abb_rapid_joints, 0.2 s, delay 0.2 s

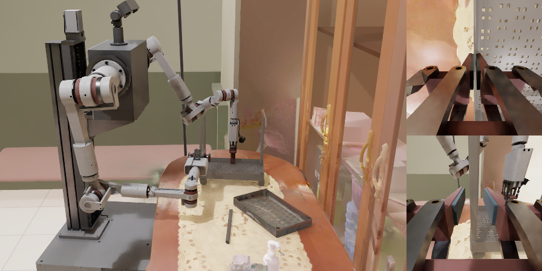R joints 96 -94 -89 -83 86 91 -91, 322 7 159, 1 100 1, 100 -1 0, 28. L joints -119 -84 145 -104 -30 114 -64, 455 174 56, 0 0 -100, 0 -100 0, 3. Camera 510 -1778 889, -9 93 -34, 100 10 0
T_ROB_R: MoveAbsJ [96.1,-93.5,-88.6,-83.2,86.4,90.8,-90.6], vmax, fine, tool0;
T_ROB_R: g_MoveTo 28.1;
T_ROB_L: MoveAbsJ [-118.9,-84.0,144.7,-103.7,-29.6,114.0,-63.5], vmax, fine, tool0;
T_ROB_L: g_MoveTo 2.9;

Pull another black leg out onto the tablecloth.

T_ROB_R: MoveAbsJ [96.5,-93.9,-89.0,-82.8,86.1,90.8,-90.4], vmax, fine, tool0;
T_ROB_R: g_MoveTo 0.0;
T_ROB_L: MoveAbsJ [-118.8,-84.1,144.8,-103.4,-29.7,114.1,-63.4], vmax, fine, tool0;
T_ROB_L: g_MoveTo 0.0;
